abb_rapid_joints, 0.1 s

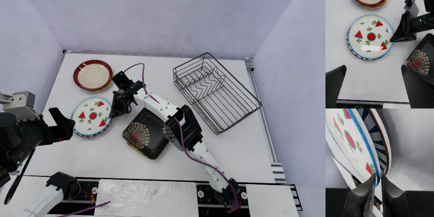R joints 47 148 130 -41 -29 53, 325 194 47, -3 66 -75, 2 -75 -66, 8. L joints -17 36 63 -60 -15 -19, 183 287 274, 86 2 -52, 10 -98 15, 92. Camera -22 -45 789, 47 -1 -88, 3 -100 2
T_ROB_R: MoveAbsJ [46.7,148.1,130.5,-41.2,-29.0,53.0], vmax, fine, tool0;
T_ROB_R: g_MoveTo 7.8;
T_ROB_L: MoveAbsJ [-17.5,35.8,63.3,-59.9,-15.3,-18.8], vmax, fine, tool0;
T_ROB_L: g_MoveTo 92.4;

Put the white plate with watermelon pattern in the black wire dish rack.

T_ROB_R: MoveAbsJ [46.6,144.6,134.3,-42.9,-31.5,53.3], vmax, fine, tool0;
T_ROB_R: g_MoveTo 0.0;
